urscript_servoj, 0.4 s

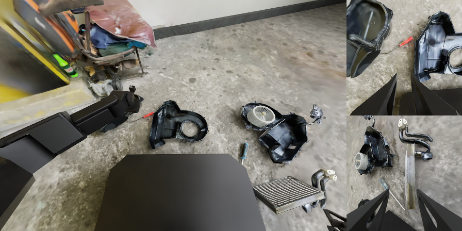R joints 68 20 -39 -97 -102 -8 13, 65 -563 224, 50 -37 -78, -86 -18 -47, 59. L joints 35 -40 -59 93 56 39 -67, 551 246 239, 23 -2 -97, -9 -100 0, 29. Torso joints 328. Base. Camera 218 25 751, 50 0 -87, -1 -100 0
servoj([1.1881, 0.3555, -0.6787, -1.6933, -1.7750, -0.1379, 0.2321]) # right
rq_move(104) # right
servoj([0.6038, -0.6973, -1.0310, 1.6223, 0.9720, 0.6774, -1.1698]) # left
rq_move(180) # left
set_torso([0.328])
set_base([0.000, 0.000, 0.0000])

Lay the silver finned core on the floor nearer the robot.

servoj([1.1848, 0.3542, -0.6787, -1.6953, -1.7762, -0.1382, 0.2329]) # right
rq_move(102) # right
